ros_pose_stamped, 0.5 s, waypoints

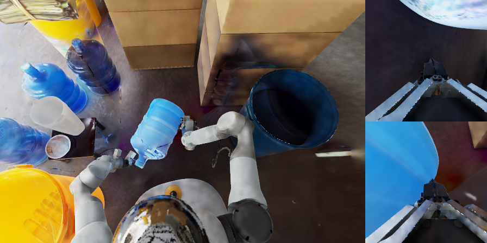R 575 -161 147, 68 -2 -73, -17 -98 -14, 0. L 356 172 21, -6 -70 -71, -53 -58 61, 0. Camera 141 -37 1352, 33 -9 -94, -22 -98 2
right_pose: {position: {x: 0.5754, y: -0.1608, z: 0.1470}, orientation: {x: -0.925, y: 0.106, z: -0.363, w: 0.033}}
right_gripper: {position: 0.0000}
left_pose: {position: {x: 0.3558, y: 0.1717, z: 0.0213}, orientation: {x: 0.886, y: -0.267, z: 0.079, w: 0.370}}
left_gripper: {position: 0.0000}

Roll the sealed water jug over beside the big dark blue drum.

right_pose: {position: {x: 0.5785, y: -0.1529, z: 0.1507}, orientation: {x: -0.924, y: 0.100, z: -0.367, w: 0.043}}
left_pose: {position: {x: 0.3494, y: 0.1624, z: 0.0167}, orientation: {x: 0.877, y: -0.266, z: 0.075, w: 0.393}}
